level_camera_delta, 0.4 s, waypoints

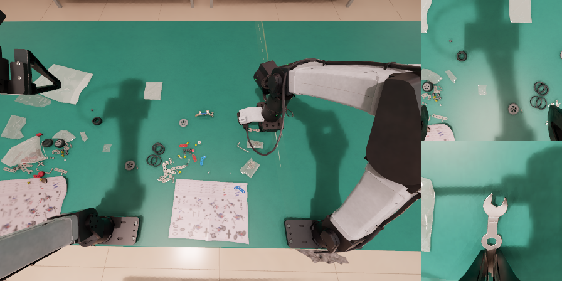R 182 542 277, 0 100 -5, -8 5 100, 8. L -348 242 224, 2 89 46, 100 0 -4, 98. Camera 556, -1 92 39, 100 1 0

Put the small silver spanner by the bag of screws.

R502493514504500499497 L500500500
